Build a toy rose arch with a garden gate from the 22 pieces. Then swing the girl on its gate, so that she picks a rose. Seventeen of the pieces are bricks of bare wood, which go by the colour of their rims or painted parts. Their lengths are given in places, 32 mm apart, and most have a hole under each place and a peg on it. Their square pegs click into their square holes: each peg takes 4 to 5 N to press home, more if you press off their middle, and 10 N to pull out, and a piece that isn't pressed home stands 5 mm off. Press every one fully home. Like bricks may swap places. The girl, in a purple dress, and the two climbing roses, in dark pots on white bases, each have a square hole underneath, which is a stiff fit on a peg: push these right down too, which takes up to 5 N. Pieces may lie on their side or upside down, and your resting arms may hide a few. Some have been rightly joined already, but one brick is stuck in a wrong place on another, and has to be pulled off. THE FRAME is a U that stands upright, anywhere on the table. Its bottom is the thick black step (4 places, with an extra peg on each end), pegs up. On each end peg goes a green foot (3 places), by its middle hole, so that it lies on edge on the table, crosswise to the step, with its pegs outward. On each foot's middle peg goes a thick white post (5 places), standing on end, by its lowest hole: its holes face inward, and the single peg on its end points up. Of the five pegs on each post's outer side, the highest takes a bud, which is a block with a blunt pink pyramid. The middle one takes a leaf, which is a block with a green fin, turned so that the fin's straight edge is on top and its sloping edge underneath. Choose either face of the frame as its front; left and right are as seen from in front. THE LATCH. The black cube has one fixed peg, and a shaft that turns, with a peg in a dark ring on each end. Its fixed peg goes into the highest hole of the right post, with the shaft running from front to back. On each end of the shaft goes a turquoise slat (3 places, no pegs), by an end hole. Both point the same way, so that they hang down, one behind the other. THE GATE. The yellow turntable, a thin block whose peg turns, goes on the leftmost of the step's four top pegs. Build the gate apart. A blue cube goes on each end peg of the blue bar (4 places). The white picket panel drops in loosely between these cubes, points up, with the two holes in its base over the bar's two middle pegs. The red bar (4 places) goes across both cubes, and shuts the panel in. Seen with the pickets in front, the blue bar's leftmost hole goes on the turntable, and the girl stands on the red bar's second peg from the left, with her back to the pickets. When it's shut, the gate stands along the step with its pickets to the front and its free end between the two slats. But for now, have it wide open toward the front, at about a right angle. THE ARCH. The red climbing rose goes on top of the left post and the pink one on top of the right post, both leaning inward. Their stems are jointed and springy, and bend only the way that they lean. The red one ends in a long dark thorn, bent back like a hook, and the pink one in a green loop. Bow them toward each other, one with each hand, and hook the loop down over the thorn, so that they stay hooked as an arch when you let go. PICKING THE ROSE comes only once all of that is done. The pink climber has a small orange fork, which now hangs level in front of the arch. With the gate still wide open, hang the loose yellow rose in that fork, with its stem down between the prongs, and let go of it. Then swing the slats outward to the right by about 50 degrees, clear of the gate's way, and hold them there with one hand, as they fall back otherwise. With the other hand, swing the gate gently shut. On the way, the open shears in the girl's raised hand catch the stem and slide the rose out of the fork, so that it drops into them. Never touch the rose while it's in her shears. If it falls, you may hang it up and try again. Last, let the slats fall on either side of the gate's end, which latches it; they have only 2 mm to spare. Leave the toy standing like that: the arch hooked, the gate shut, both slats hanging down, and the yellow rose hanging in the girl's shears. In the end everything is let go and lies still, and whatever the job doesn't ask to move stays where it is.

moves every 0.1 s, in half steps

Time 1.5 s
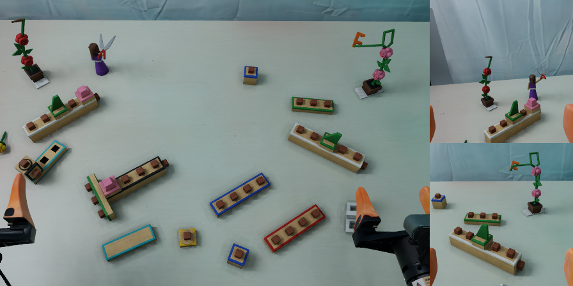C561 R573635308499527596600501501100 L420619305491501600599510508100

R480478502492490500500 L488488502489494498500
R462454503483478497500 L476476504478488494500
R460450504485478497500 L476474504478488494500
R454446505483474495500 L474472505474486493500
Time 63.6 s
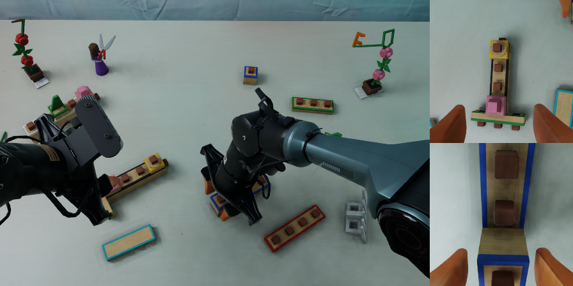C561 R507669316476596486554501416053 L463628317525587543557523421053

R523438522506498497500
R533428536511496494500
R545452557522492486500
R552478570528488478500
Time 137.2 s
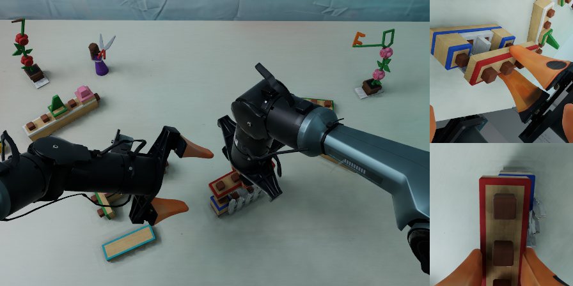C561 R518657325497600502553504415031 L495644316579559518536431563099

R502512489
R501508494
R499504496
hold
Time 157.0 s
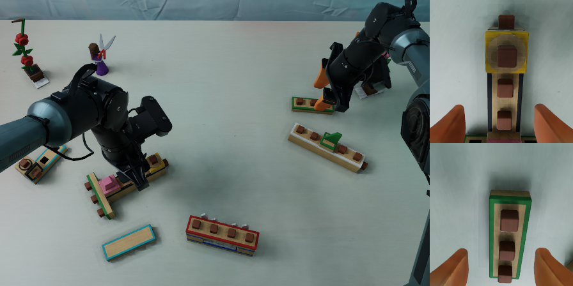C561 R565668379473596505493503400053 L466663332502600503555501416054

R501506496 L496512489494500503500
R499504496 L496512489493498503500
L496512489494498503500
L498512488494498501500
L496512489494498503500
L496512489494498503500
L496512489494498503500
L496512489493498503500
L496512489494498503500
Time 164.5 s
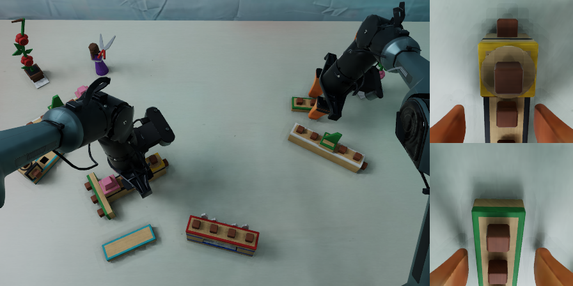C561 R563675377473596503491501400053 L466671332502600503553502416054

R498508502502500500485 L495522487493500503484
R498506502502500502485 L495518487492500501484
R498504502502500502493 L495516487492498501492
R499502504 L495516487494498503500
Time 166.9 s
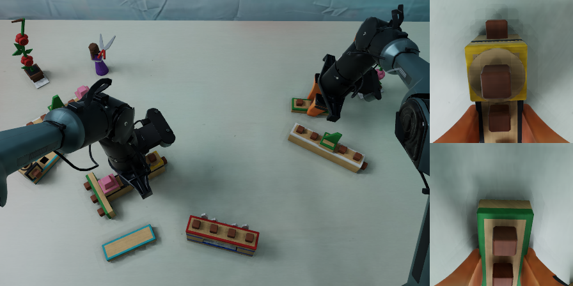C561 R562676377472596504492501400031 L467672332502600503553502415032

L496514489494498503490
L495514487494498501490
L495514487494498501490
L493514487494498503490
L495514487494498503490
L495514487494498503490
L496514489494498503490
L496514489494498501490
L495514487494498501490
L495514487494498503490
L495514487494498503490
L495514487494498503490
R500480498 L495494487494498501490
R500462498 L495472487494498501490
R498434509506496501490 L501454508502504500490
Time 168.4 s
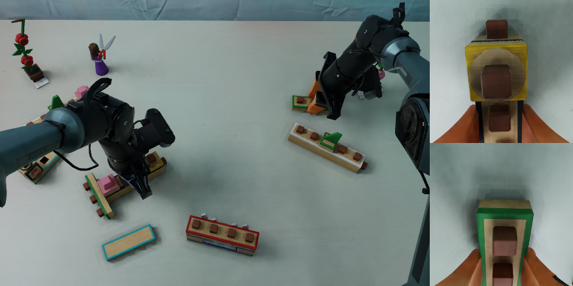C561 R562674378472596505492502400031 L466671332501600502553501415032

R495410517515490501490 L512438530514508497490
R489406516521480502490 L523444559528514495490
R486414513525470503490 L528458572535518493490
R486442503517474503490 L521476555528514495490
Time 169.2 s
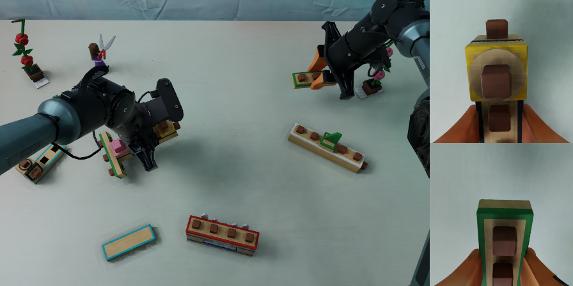C561 R559656383466593516517522404031 L473661349510595529541523412032

R477460488515466505490 L537476564535518493490
R475458484519460504490 L544470573541522492490
R472454483522458506490 L549466578543524492490
R472454483523456506490 L551460576545526491490
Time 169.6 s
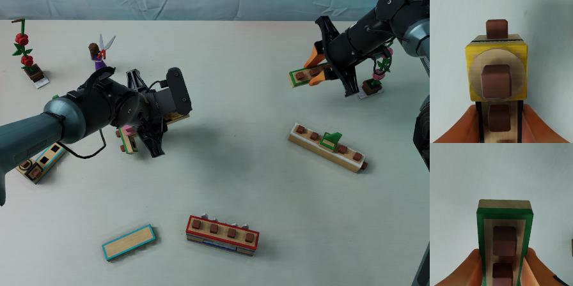C561 R555651382460590518535533412031 L479657359518587546532540414032

R472456483523456506490 L552456571546526493490
R474458482525456503490 L553452565546526493490
R474458481525458503490 L554450561545524491490
R474460481525458503490 L557446554547524491490
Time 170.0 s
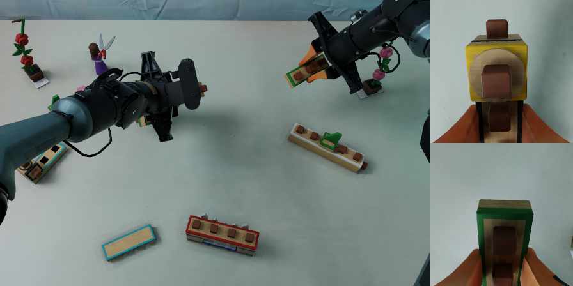C561 R551646380454587519554544428031 L487651369528573562521558421032

R472460483527458503490 L559442552547524491490
R472460483529458505490 L559438544547524489490
R474460482529458505490 L558436540547526491490
R474460482529460505490 L559432534547526489490
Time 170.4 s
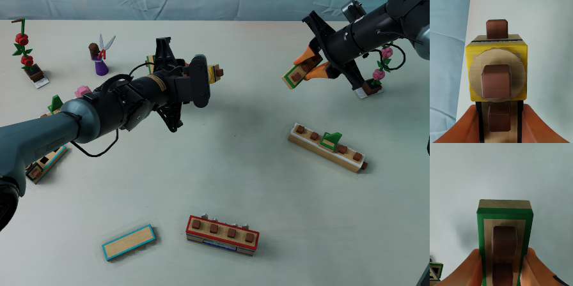C561 R547642378448583520567554449031 L495644375540556573512575435032

R475460484531460502490 L560430527546526487490
R474462482531462502490 L561428519544524486490
R474462482533462502490 L559426513546524487490
R474462482533462504490 L544444508533518490490
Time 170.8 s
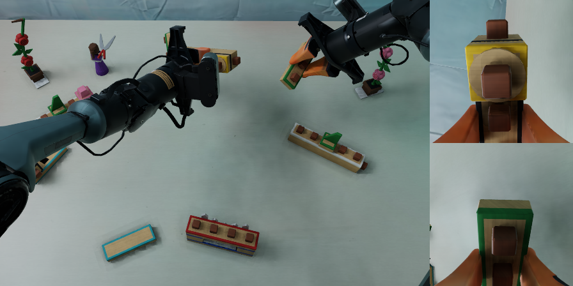C561 R544637376443579521575561474031 L503636378552537577509587452032

R474462482535462503490 L527462503521510492490
R474462482535462503490 L515476501509504494490
R474464482535464502490 L509482502506502497490
R474464482537464501490 L507486503503500495490
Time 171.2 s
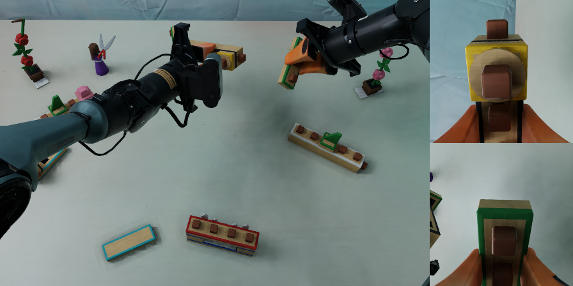C561 R540633373437575522577564501031 L505634378555533577508589456032

R476464482537466501490 L507486503503500495490
R474464481539466503490 L507484503503500495490
R474466481539466503490 L507484503503500495490
R474466482539466501490 L507484503503500495490
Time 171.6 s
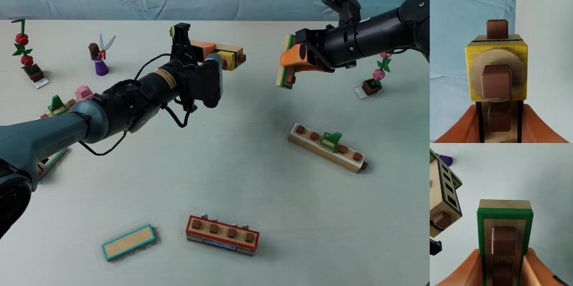C561 R537630370432570524574562528031 L505634378555533577508590456032

R474468482541468500490 L507484503503500495490
R474468482541468500490 L507486503503500493490
R472470483541468500490 L507486503503500493490
R470470483541470500490 L506486501
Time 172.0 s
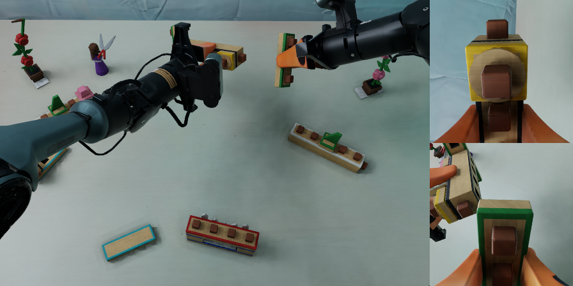C561 R534627368429565526567553552031 L505634378555532577508590457032

R468472482543470500490 L506488501
R464474484543470500490 L506488501
R461476487545472500490 L505488503
R458484492535478502490 L505488503
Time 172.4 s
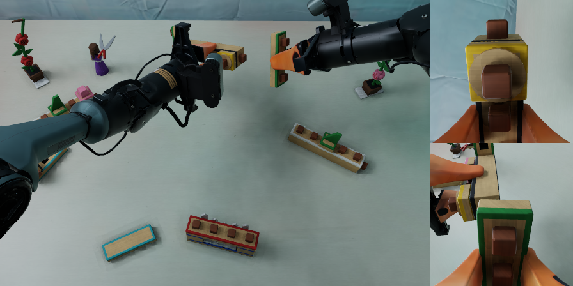C561 R530625367425560529558538572031 L505634378555532577508590456032

R458488496525484501490 L504488501
R463492499516490501490 L504486501
R469494498511492502490 L505486503
R477496496507496503490 L504488501
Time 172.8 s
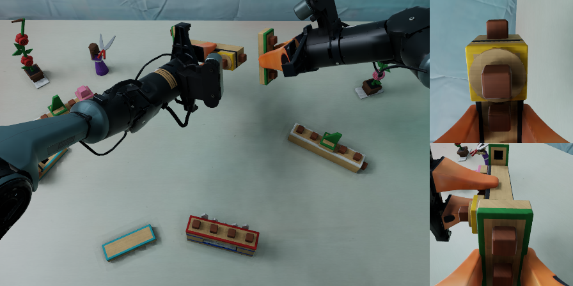C561 R526625367424557531554530578031 L505634378555532577508590456032

R480500500 L504488501
R478502500 L504488501
R476504501 L504488501
R476504503 L504488501
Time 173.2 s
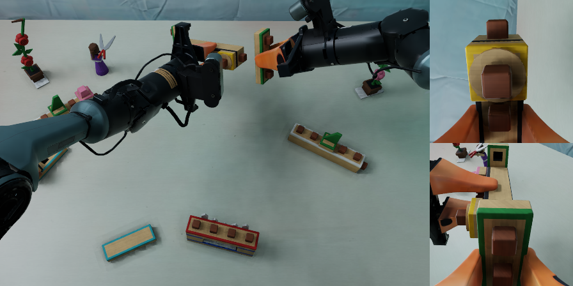C561 R524626368424557531555530578031 L505633378555532577509590457032

R480500502 L504490501
R485494499 L502492502
R487490498 L502494502
R489490498 L500496502
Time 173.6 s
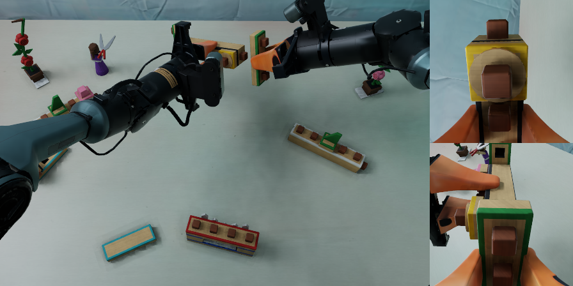C561 R523627368424557530554530578031 L506632378556531577510590457032

R489490498 L500496502
R489490498
R489490498
R489490498
R493490497
R493492497
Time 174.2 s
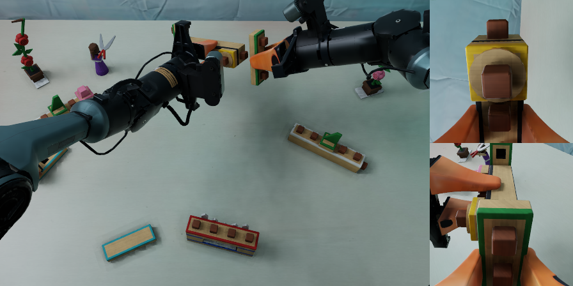C561 R522627368424557531554530579031 L506632378556530577510590457031

R493492497
R493492497
R493492497
R493492497
R496492499
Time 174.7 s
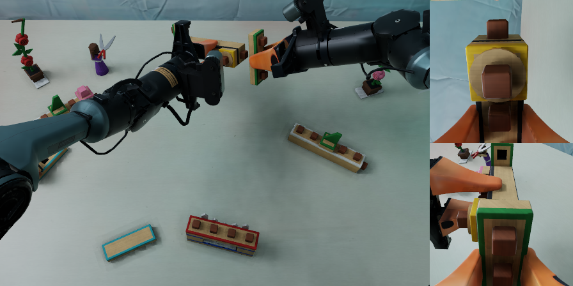C561 R522626368423557530554531579031 L506632378556530577511590457031

R498494498
R498496498
R498496498
R500496498
hold
R500496498
R500496498
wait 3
R494500503
R489504508502496502490
R489504508
R493508507
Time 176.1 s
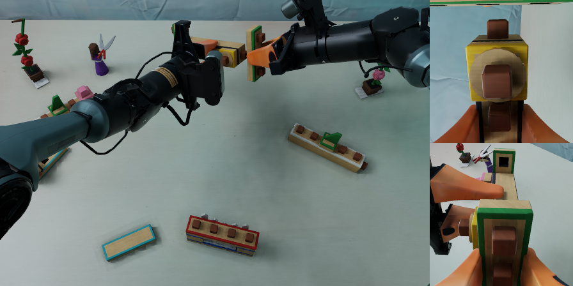C561 R520625369423555531553529580031 L506632378556530577510590457031

R493512503
R493512503
R492514501
R494516501
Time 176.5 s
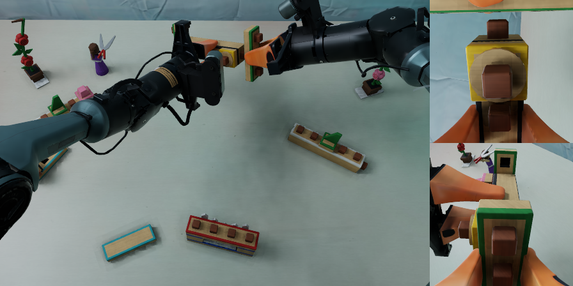C561 R519626370422555530552530580031 L506632378556530577510590457031

R497514505
R500514508
R500510508
R500504508
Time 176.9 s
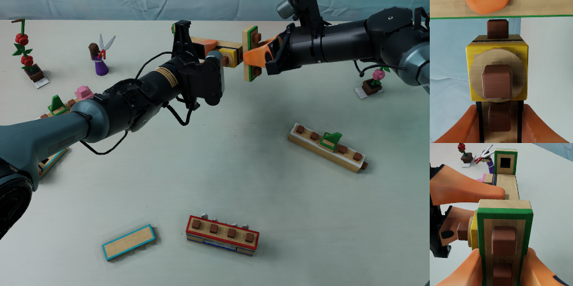C561 R519626370422555530552529580031 L506632378556530577510590457031

R496504503
R496506499
R497512494
R499516494
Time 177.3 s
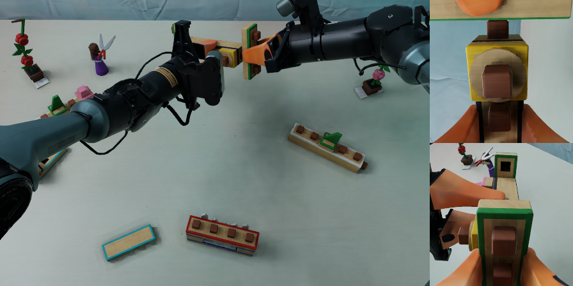C561 R519625370422555530552530580031 L506632378556530577510590457031

R500516498
R500514502
R500512502
R500512502
R500512502
R500512502
R500512502
R500512502
R500510502
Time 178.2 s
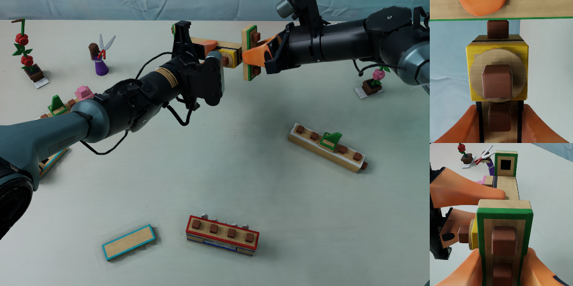C561 R519626370422555530552530580031 L506632378556530577510590457031

R500508502
R500508500
R500508500
R500508500
R500508500
R500508500
R500506500
R500506500
hold
